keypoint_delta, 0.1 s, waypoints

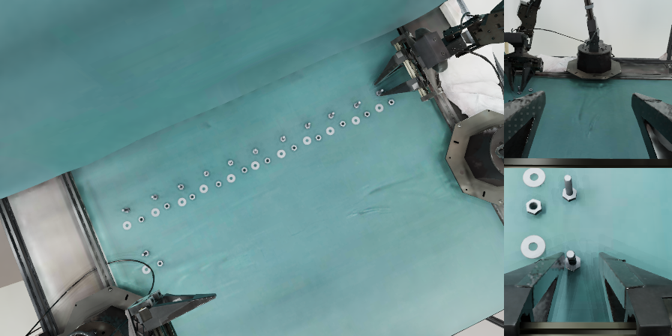R 311 736 272, -68 67 -31, -42 -1 91, 24. L -45 453 -161, 89 -3 45, 45 0 -89, 62. Camera 760, 0 99 11, 100 0 0

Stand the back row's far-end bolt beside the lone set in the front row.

R499502496493500519513501475 L500500500
